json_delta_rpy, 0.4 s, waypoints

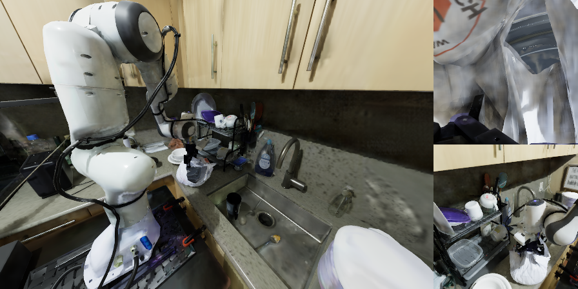R 219 -371 111, 0 0 -100, -51 86 0, 83. Camera -402 -12 579, 66 -62 -41, -68 -74 2

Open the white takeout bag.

{"arm": {"position": {"x": -16.0, "y": 2.3, "z": 85.2}, "rotation": {"roll": 3.1, "pitch": -0.9, "yaw": -14.4}}}
